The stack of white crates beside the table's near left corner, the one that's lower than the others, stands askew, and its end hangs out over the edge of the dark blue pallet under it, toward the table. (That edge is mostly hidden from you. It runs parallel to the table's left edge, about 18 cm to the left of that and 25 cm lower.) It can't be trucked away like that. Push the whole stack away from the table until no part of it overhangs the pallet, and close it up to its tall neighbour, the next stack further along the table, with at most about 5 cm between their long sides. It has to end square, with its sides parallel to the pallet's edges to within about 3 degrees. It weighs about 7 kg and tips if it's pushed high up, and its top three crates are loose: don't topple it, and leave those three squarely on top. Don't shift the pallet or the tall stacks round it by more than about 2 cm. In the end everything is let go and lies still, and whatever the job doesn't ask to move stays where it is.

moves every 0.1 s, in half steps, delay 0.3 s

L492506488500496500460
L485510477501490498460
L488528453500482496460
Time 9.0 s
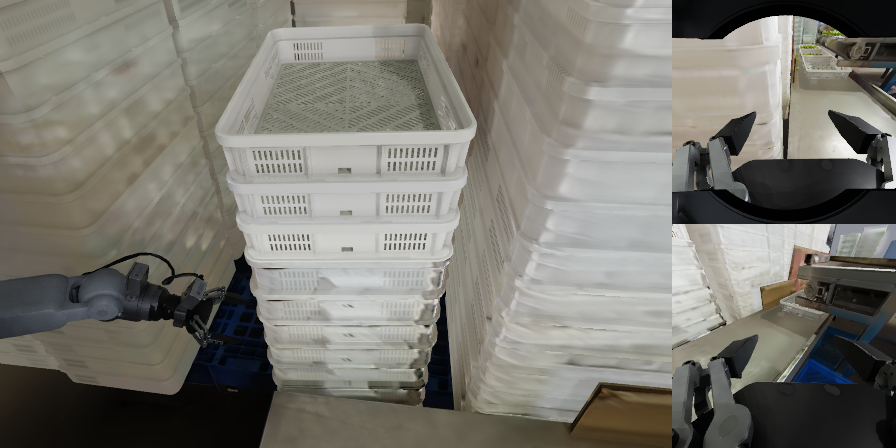C539 R483672228586528543546499411099e330638182 L448677391596529495495498400099e291646366

L498542439500478496460
L527564435500474496460
L554572450500468494460
L574578470500468494470e577568467
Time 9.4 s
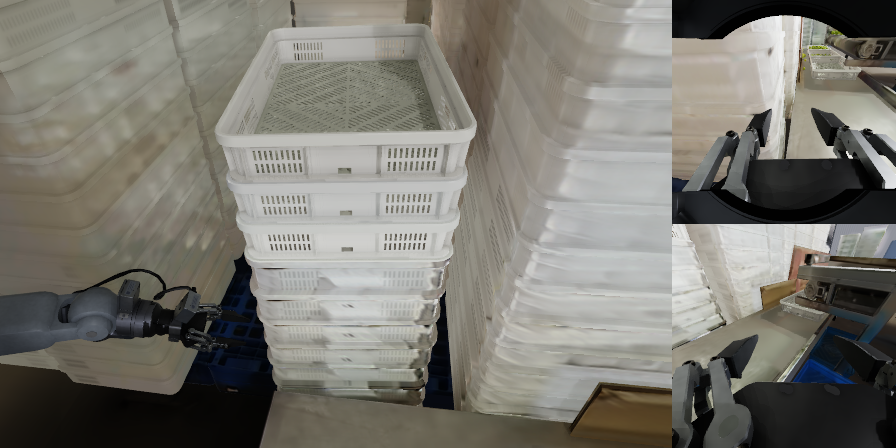C539 R483672228586528543546499411099e330638182 L446683384596527507507499400046e291649356

L581580490500468496484e593566493
L586574516501468496500
L588570527500468496500
L587562542501468496500e622552500
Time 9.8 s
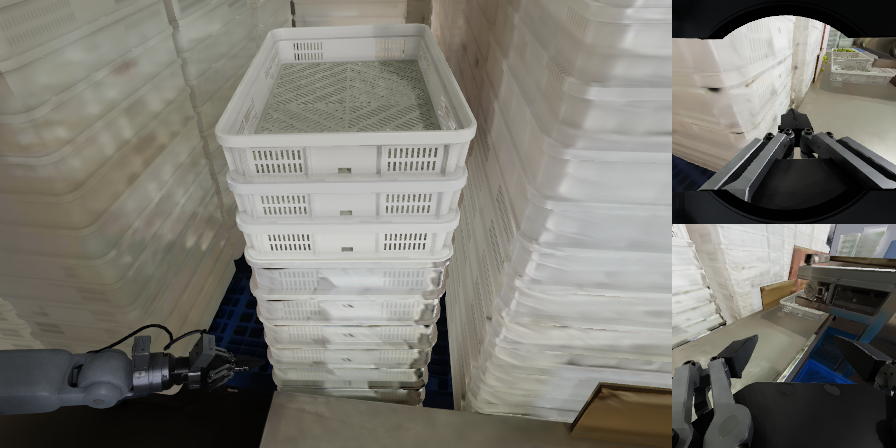C539 R483672228586528543546499411099e330638182 L460696379593522530531501405000e304660344

L585558546501470496500e623542520
L569546537503478499500
L551540528500482500500
L528528517500488500500e550508526
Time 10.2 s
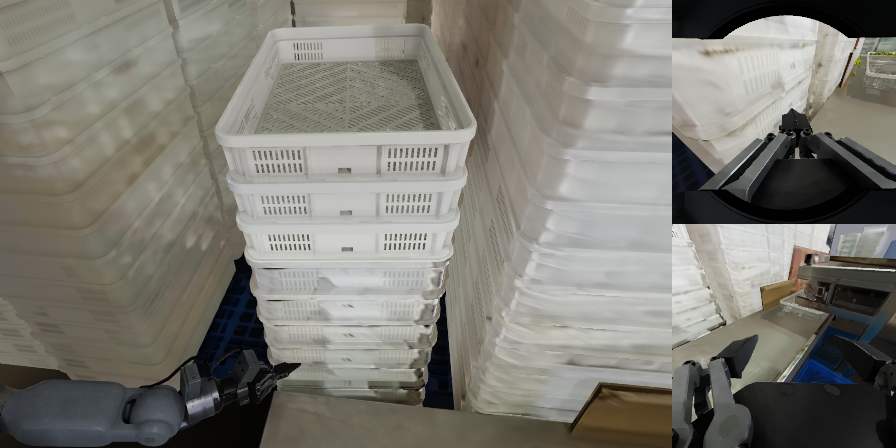C539 R483672228586528543546499411099e330638182 L477707387584518551552499414000e325670342

L515516510500494500500e528502545
L505508504
L503504499
hold
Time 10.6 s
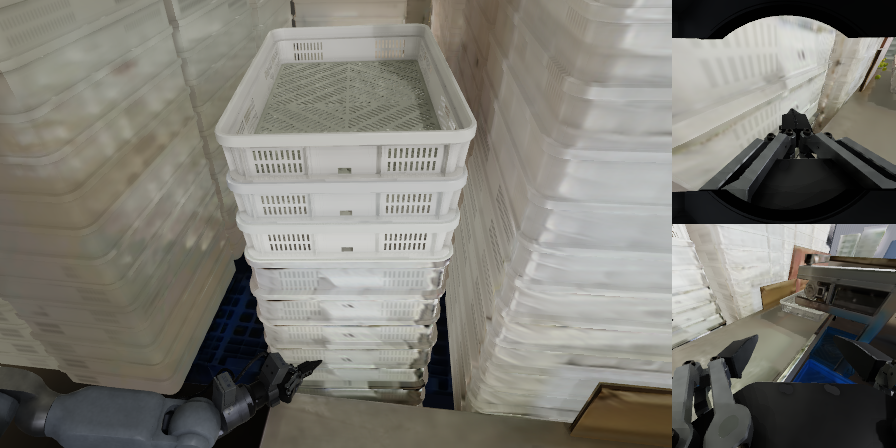C539 R483672228586528543546499411099e330638182 L484712391579517558559499420000e338673345

hold
hold
hold
L500500506
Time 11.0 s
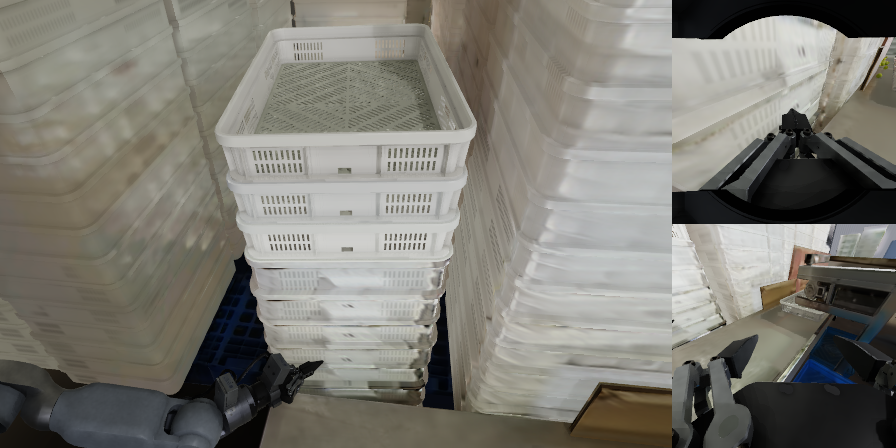C539 R483672228586528543546499411099e330638182 L485712391580517558559499419000e339673348

L499498515
L494496526e496494550
L490492531e493490564
L488484530
L486482535
L482486551
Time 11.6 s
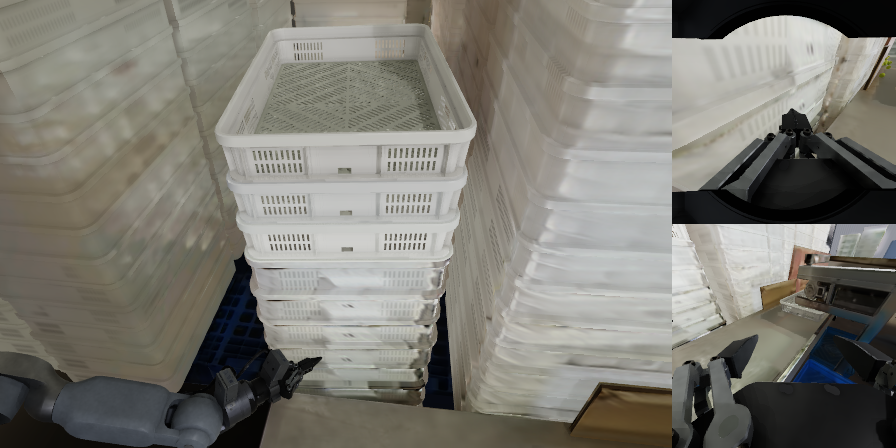C539 R483672228586528543546499411099e330638182 L483713395580518558559499419000e338673353

L481486566503498499500e486486553
L476488579e486482559
L474488584506496500500
L478488579
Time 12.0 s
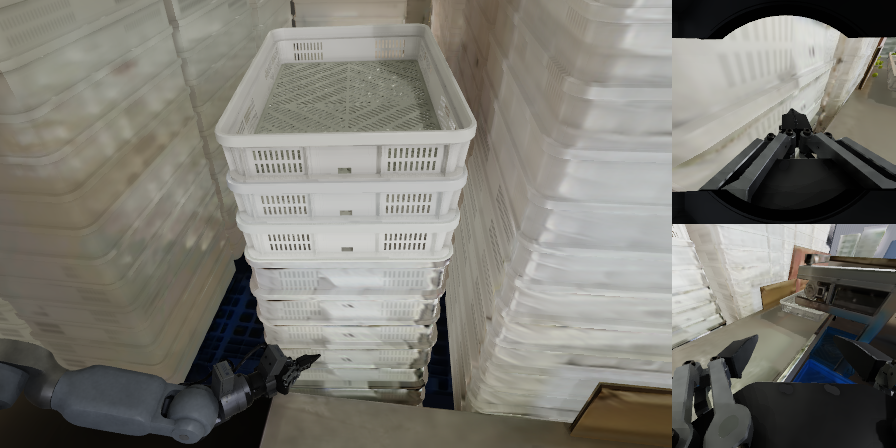C539 R483672228586528543546499411099e330638182 L483712395583519553555497416000e335671360

L480488574503498499500
L481488572
L477486577503496499500
L476486579505496498500
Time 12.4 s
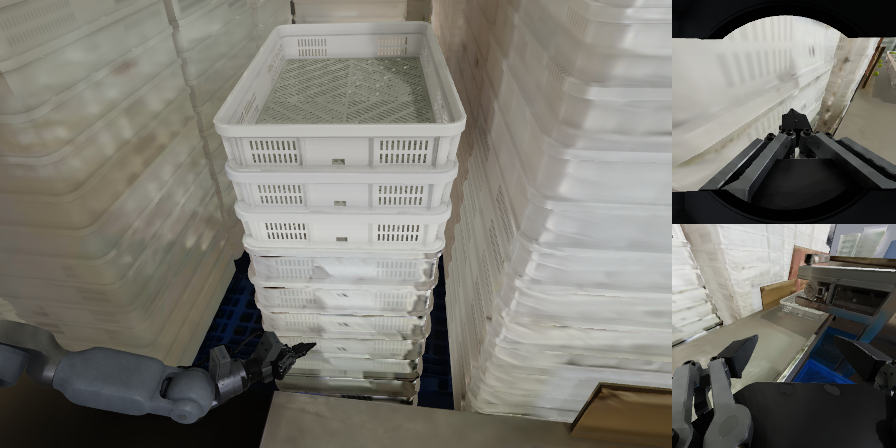C539 R483672228586528543546499411099e330638182 L480712404584519551552498415000e332668368

L477486583505496498500
L479488582503496499500
L480488580504496500500
L480488580504496500500
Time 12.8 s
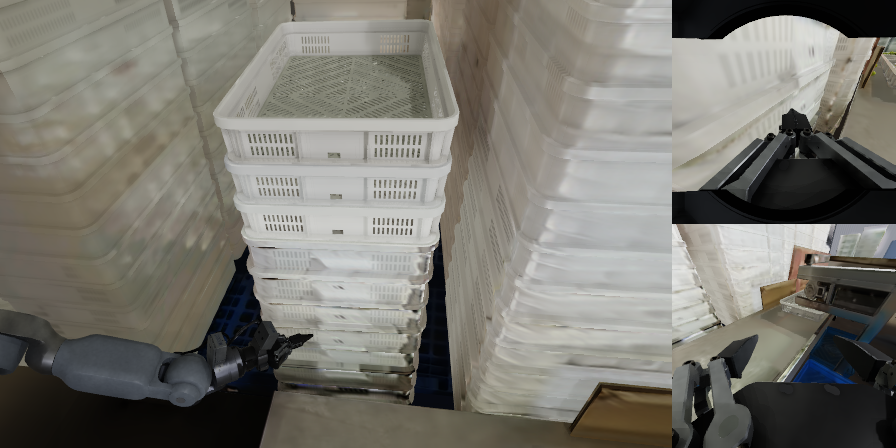C539 R483672228586528543546499411099e330638182 L477712410586518548549498413000e330666373

L480488580
L480488580503496499500
L480488580
L480488585504496500500
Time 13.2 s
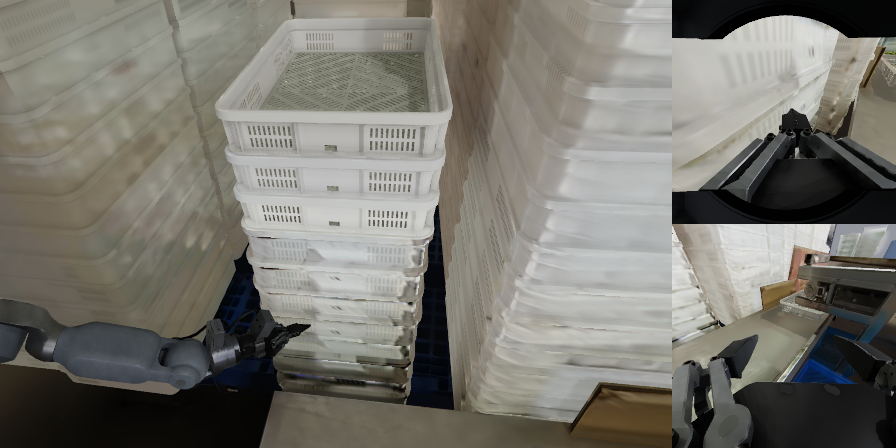C539 R483672228586528543546499411099e330638182 L475712418587519545546498411000e328663377

L481488583505496498500
L480488585505496498500e498490516
L480488585503496499500
L482488585
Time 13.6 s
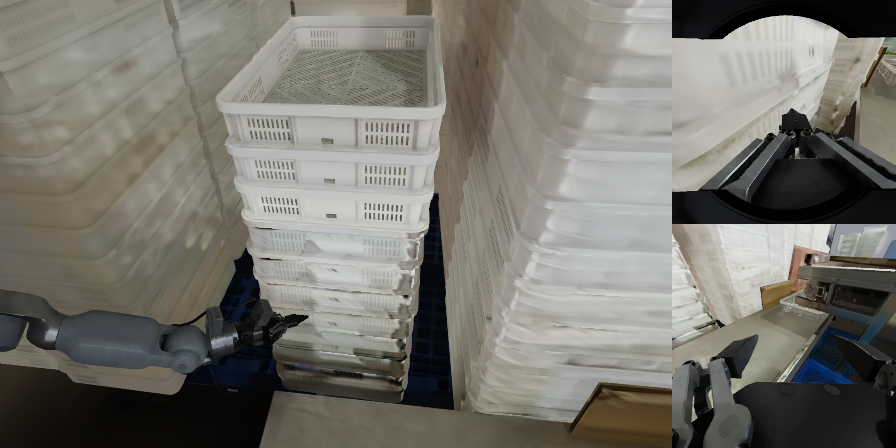C539 R483672228586528543546499411099e330638182 L474712425589519542543498410000e327661381

L482488585504494500500
L482488581504496500500
L482486581
L488486570503494499500
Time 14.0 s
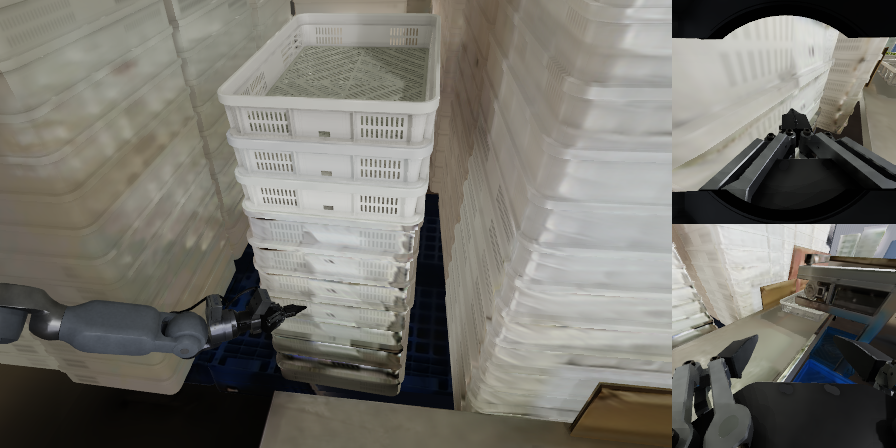C539 R483672228586528543546499411099e330638182 L472712433590519539540498408000e326659384

L489486568503494499500
L490486571503494497500
L488484570503494497500
L488484570503492499500
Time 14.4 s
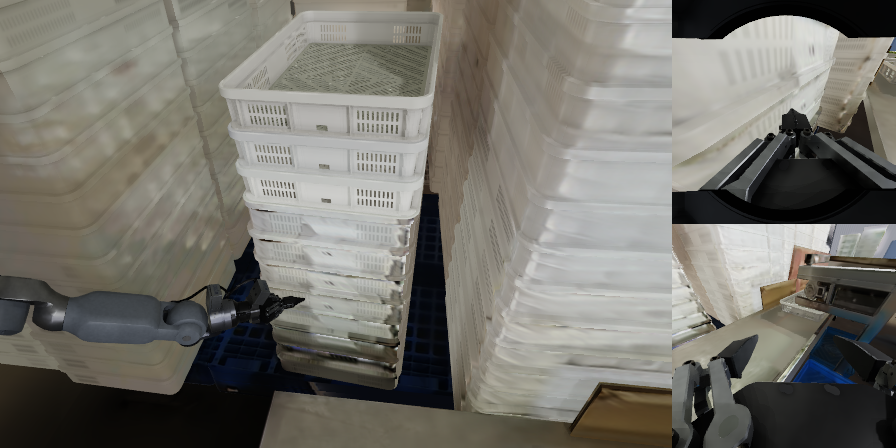C539 R483672228586528543546499411099e330638182 L471712439591519537538498407000e327657387

L487484566503492499500
L487484561503494499500
L485484556503496499500
L482484553503496499500
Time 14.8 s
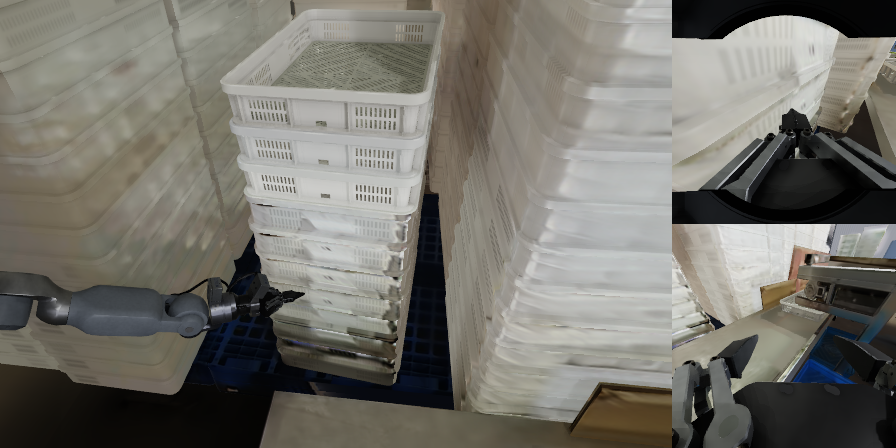C539 R483672228586528543546499411099e330638182 L470712444592519536537498407000e327656389

L483484549503494497500
L487484544503492497500
L489486539503492499500
L492486538503492499500
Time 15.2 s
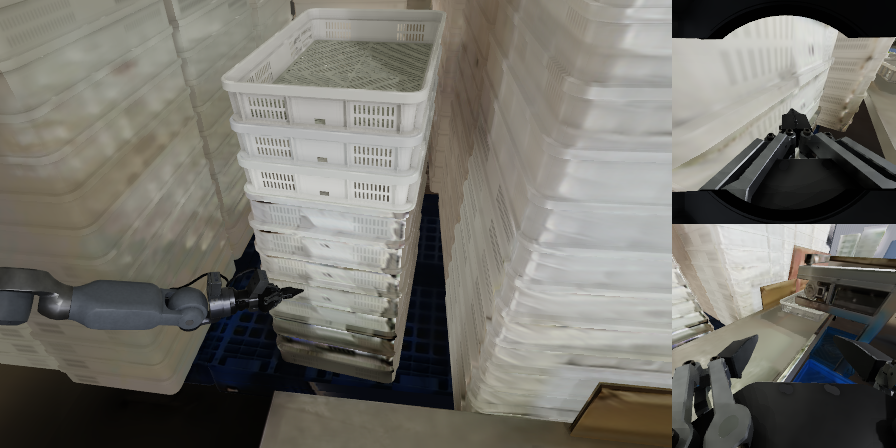C539 R483672228586528543546499411099e330638182 L469712446593519533534499406000e327655390

L500500500500500500500
hold
L499498502
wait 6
L486498497498498499500
L476500491496496499500
L448502478487490495500
L431504467478484491500
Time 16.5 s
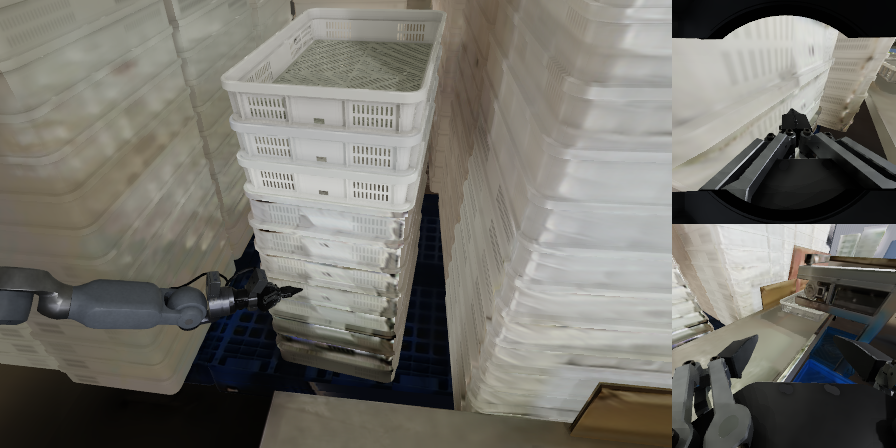C539 R483672228586528543546499411099e330638182 L468712446592518534535498406000e325655390

L405514474465478486500
L395512489459472480500
L393514506457468477500
L399514511456466475500
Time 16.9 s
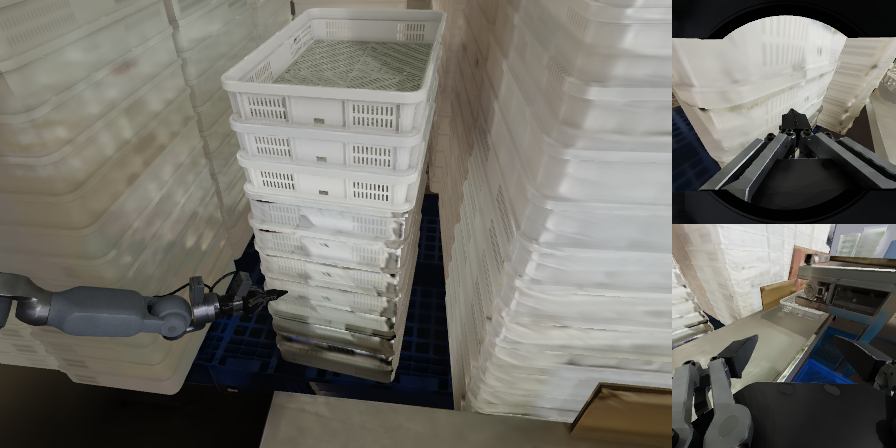C539 R483672228586528543546499411099e330638182 L454713444589519542546481413000e316654384

L422512541457464473500e478518434
L441514563458466471500e504528446
L474510584461466468500
L492514593462464466500
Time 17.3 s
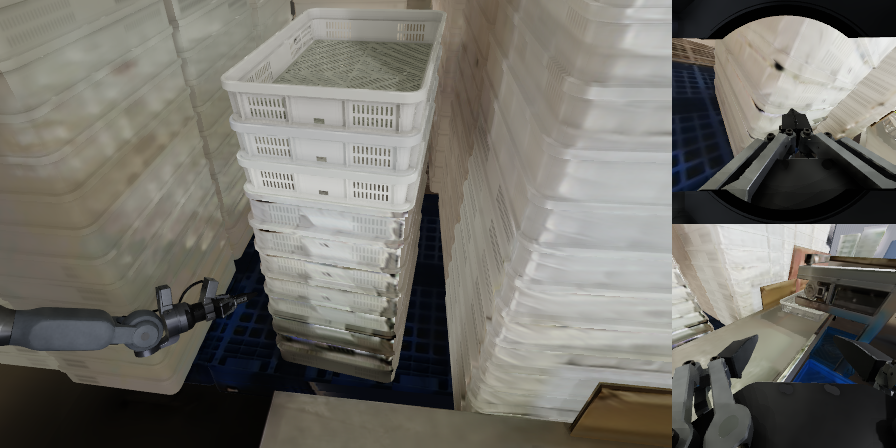C539 R483672228586528543546499411099e330638182 L433716449579520558559448438000e307656372

L513510593462466464500
L521512596462466464500
L530510601466466461500
L535512604466468459500
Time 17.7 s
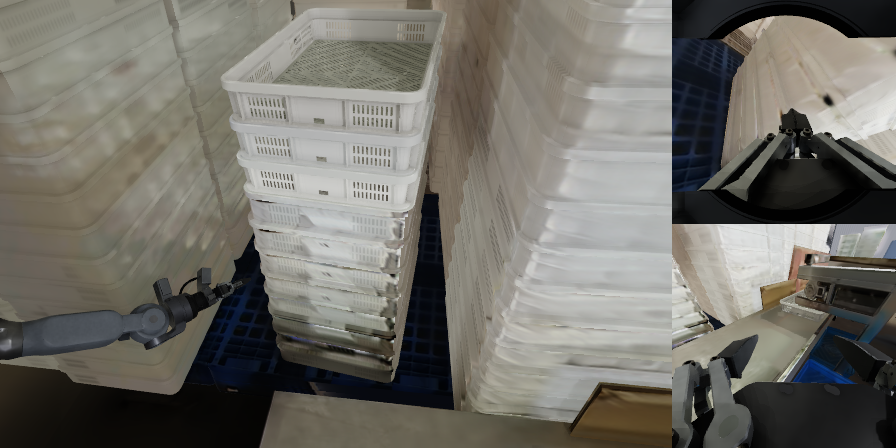C539 R483672228586528543546499411099e330638182 L430718468567521571554420472000e317663367

L538514607468476462500
L537514609471482465500
L538512601478492472500
L540516584483500478500
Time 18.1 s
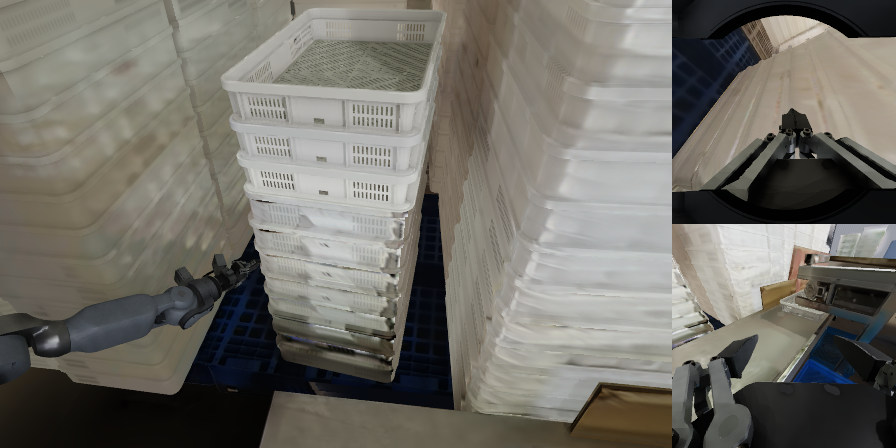C539 R483672228586528543546499411099e330638182 L437719489557522579531405504000e337667371

L530520555490506492500
L524516533496508500500
L517516511497506501500
L511508504
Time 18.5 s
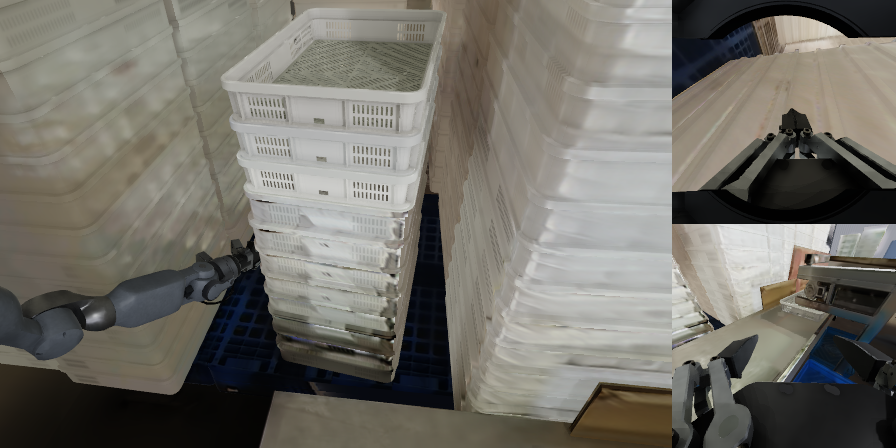C539 R483672228586528543546499411099e330638182 L445719508559521578515402515000e353664381

L506508496
L504504495
L506500496
L506500496
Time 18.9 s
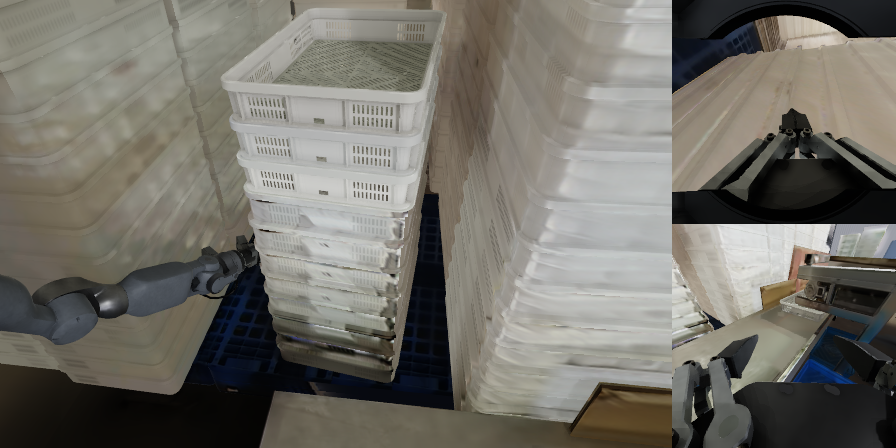C539 R483672228586528543546499411099e330638182 L447721510561523576516403516000e358661386

L504500495
hold
hold
hold
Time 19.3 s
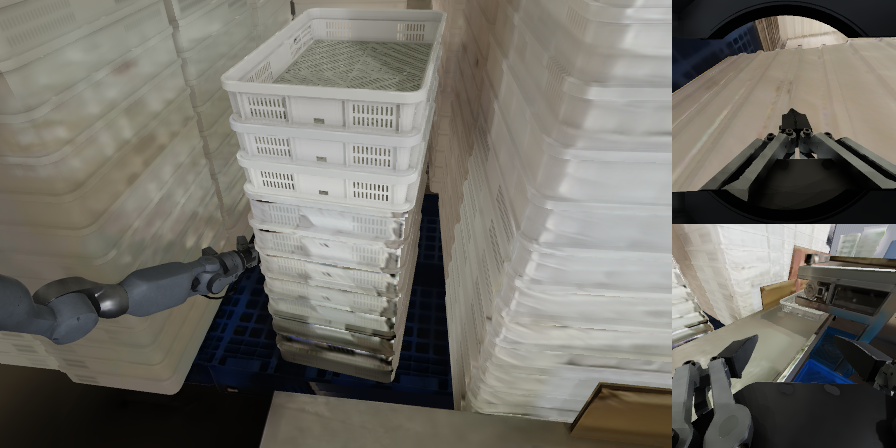C539 R483672228586528543546499411099e330638182 L447721509561523576516403516000e358661386

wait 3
L505500498
L514500497499502502500
L524496492
L532494489497500503500
L546492481
L559488475499500497500
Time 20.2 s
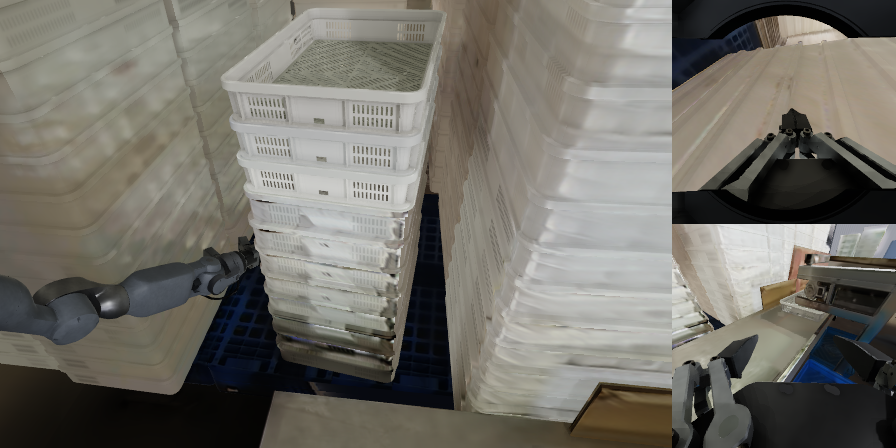C539 R483672228586528543546499411099e330638182 L448721509561524576517403516000e359661386

L571488467
L578488459500504496500
L572486459499504497500
L565486465499502497500
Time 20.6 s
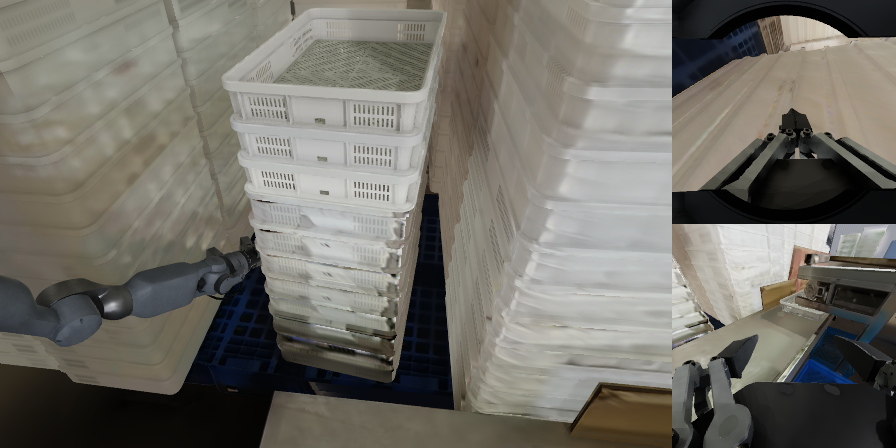C539 R483672228586528543546499411099e330638182 L451722509556526579519404519000e362662384

L565486469499502497500
L570486469496502499500
L574486464494504498500
L575484462494504498500
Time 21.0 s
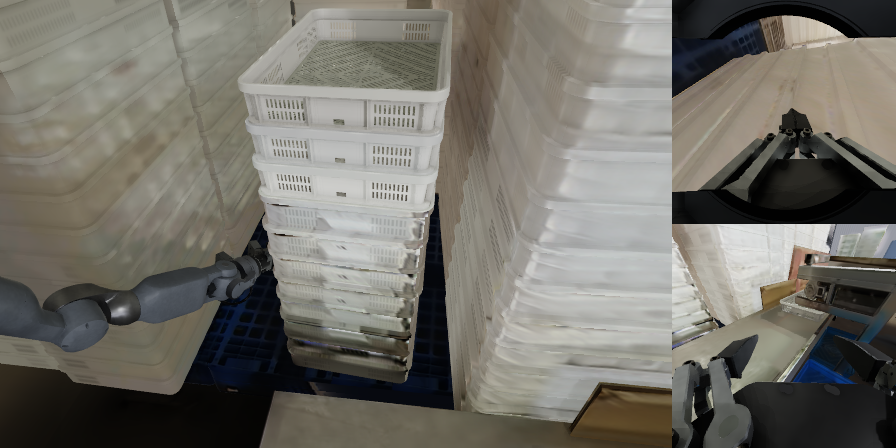C539 R483672228586528543546499411099e330638182 L457722505553527580519404520000e366662382

L571484465496504500500
L568482468496504500500
L564482473496504499500
L561482474496506499500
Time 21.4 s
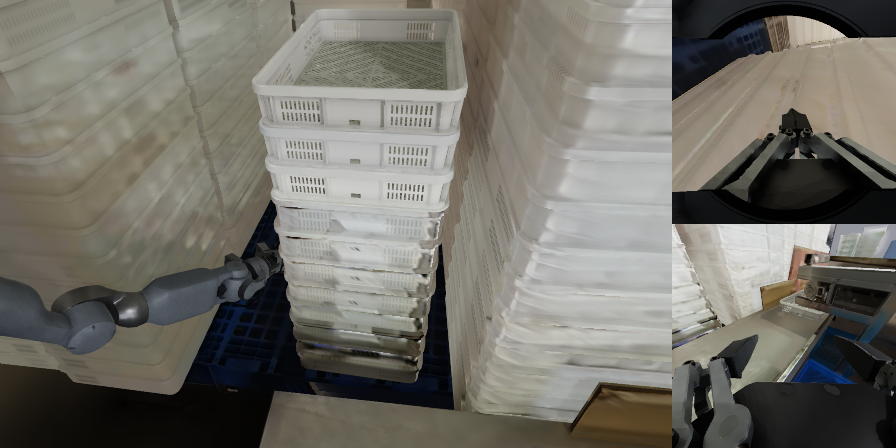C539 R483672228586528543546499411099e330638182 L463723502550532580521405525000e371662381

L559482475494506498500
L554482476494504498500
L551482474490504503500
L548482471483506506500
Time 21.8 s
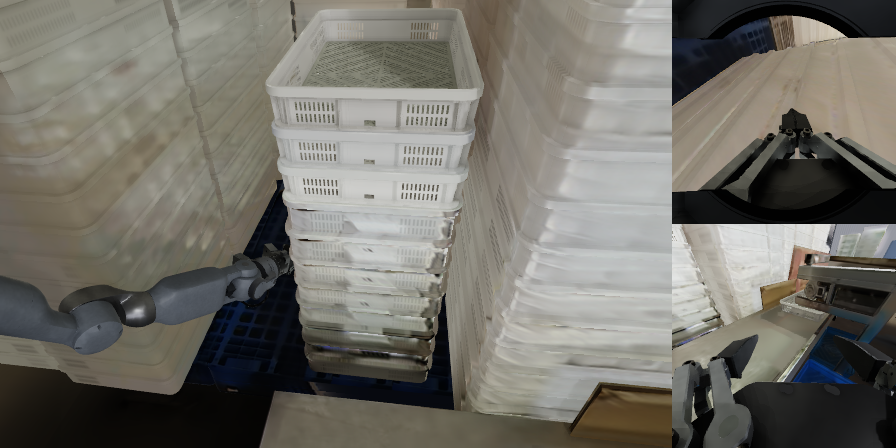C539 R483672228586528543546499411099e330638182 L468723500548537580523407529000e374661380

L546480475489506502500
L544480481497506497500
L545482483500506494500
L544482485502506494500
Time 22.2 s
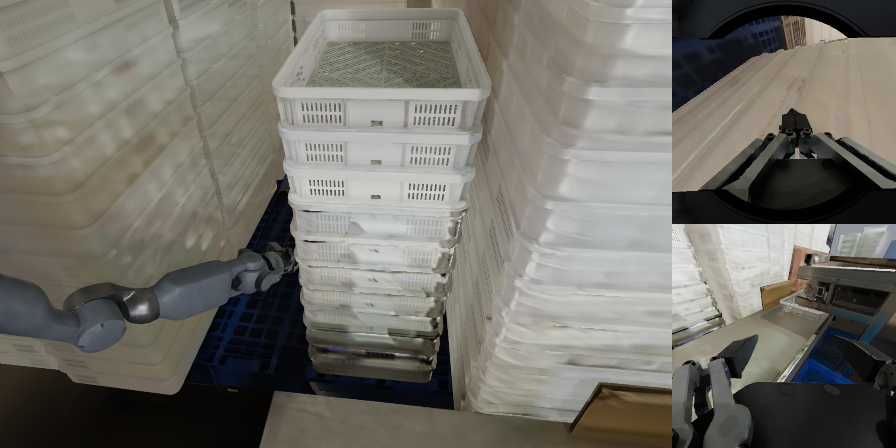C539 R483672228586528543546499411099e330638182 L470723498545546577528411537000e376660381

L500500500500500500500
L500500500
hold
hold
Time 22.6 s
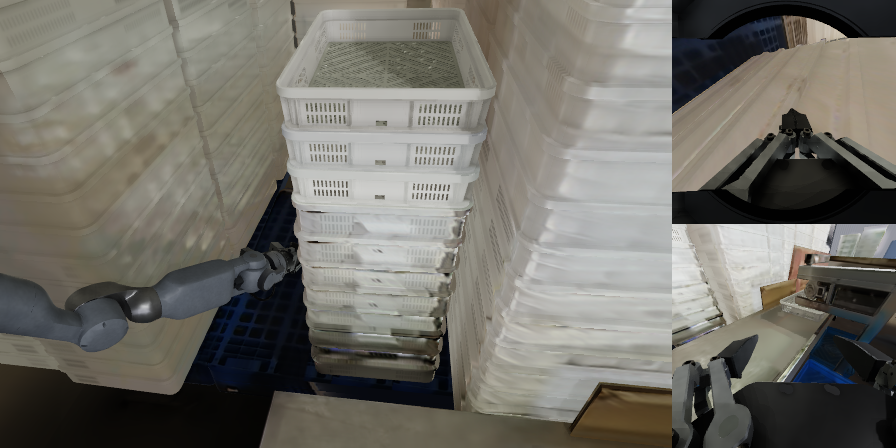C539 R483672228586528543546499411099e330638182 L471723497545546577528411537000e377660381

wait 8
L488496498501500498540
L474494494501500498540
L449486482500500500540
L433478474500500500540
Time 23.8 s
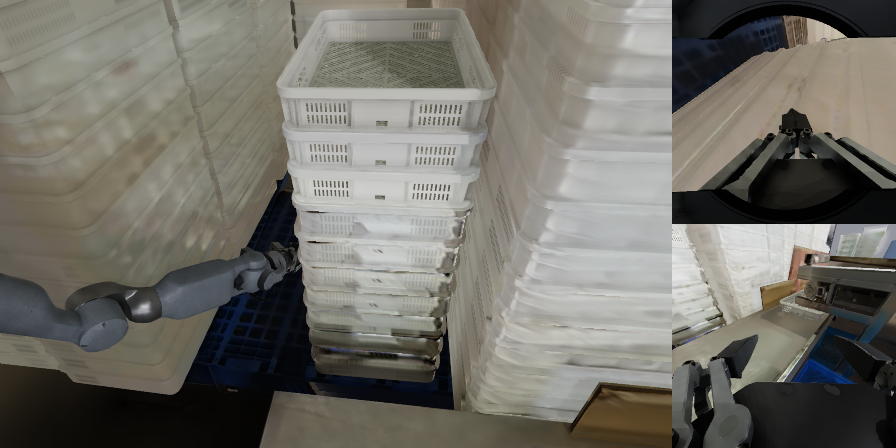C539 R483672228586528543546499411099e330638182 L471723497545546577527411537007e374661380

L427460461503500499540
L431448450503500499540
L446448451503500499532
L458452460503500497519
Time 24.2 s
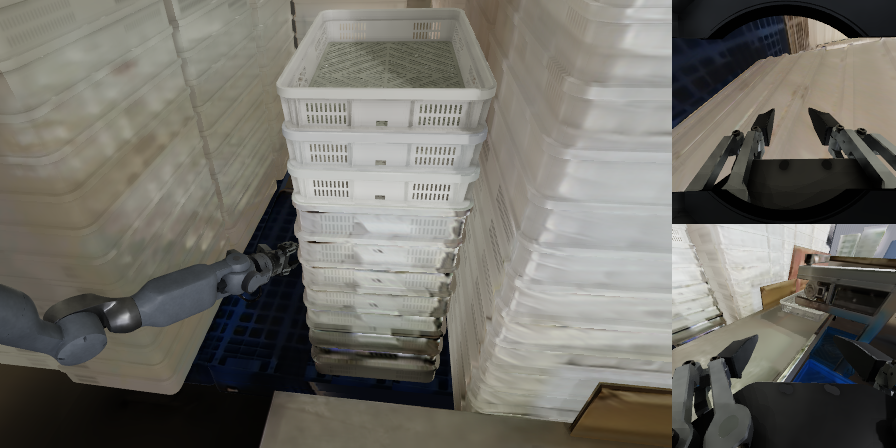C539 R483672228586528543546499411099e330638182 L459721492545547576528412538066e362666375

L471466476503498499508
L478482485
L491488496
L494498500
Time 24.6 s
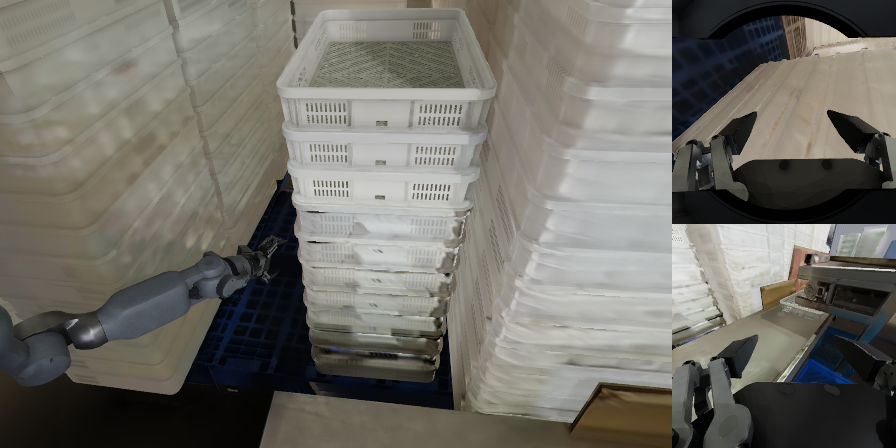C539 R483672228586528543546499411099e330638182 L450713483545546576528411537098e349670368

L495500502
L493500502
L495500502
L495502502
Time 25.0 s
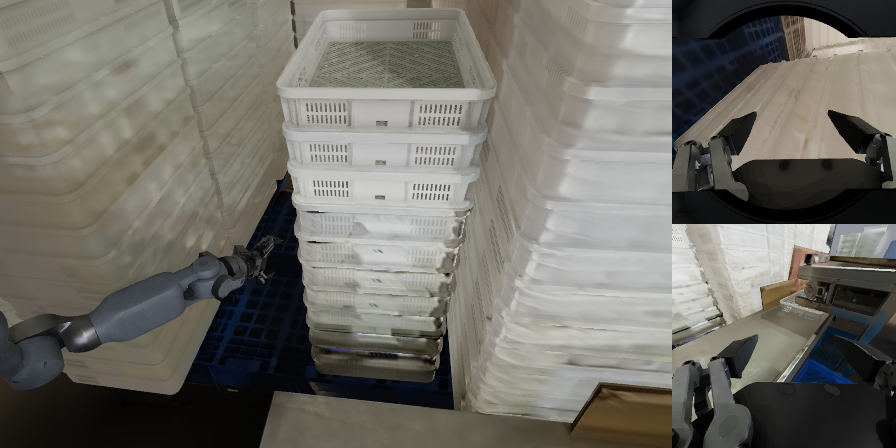C539 R483672228586528543546499411099e330638182 L450712482545546577527411537098e347670367

L496502500
L496502500
hold
hold
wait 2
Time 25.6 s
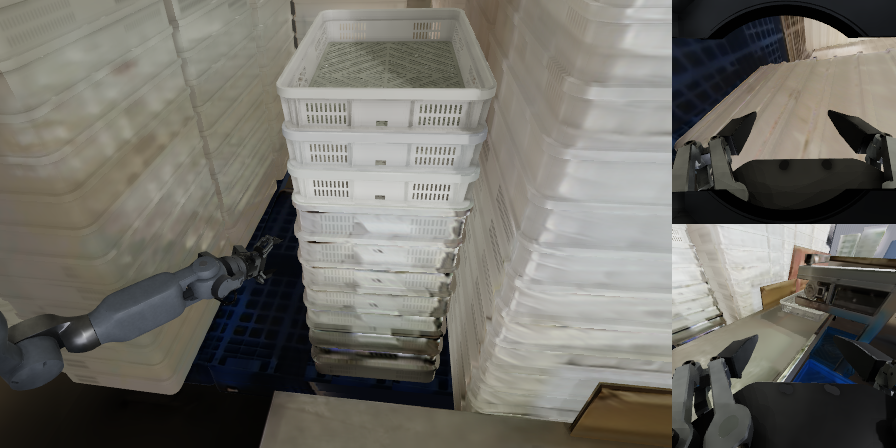C539 R483672228586528543546499411099e330638182 L449712482545546577528411537098e347670367

hold
hold
hold
hold
